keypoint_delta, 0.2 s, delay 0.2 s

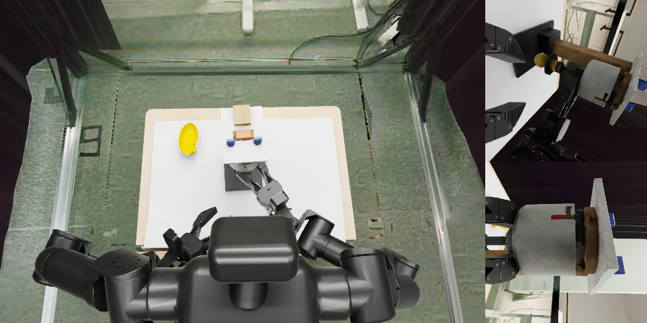R 12 1128 411, -57 1 82, 82 0 57, 40. L -56 1173 235, 61 25 75, 78 -38 -50, 62. Camera 1334, 1 94 34, 100 -1 0

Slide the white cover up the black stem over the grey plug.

R500492501512495508487496491 L500500500503498498497502502
